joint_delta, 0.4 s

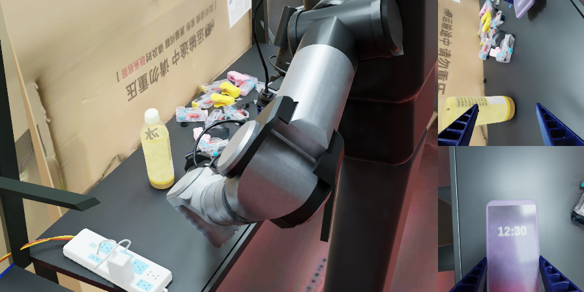R joints -17 -55 42 -123 -55 62 -125, 235 -113 48, 5 49 -87, 100 -6 3, 56. L joints 14 78 -32 -113 -11 -27 108, 246 186 132, 38 -81 -44, -59 15 -79, 64. Camera -250 1036 919, 39 -71 -59, -88 -48 0

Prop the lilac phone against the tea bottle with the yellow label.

R498515520494512423377460 L387541439514401466489493
